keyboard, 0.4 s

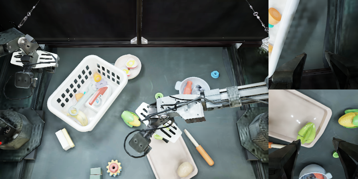R 68 749 219, -1 100 3, -75 -3 66, 61. L -336 714 431, 0 100 6, -100 -1 7, 35. Camera 851, -1 90 44, 100 1 0

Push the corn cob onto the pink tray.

R> a16 r5 w9 i2 q16 j1
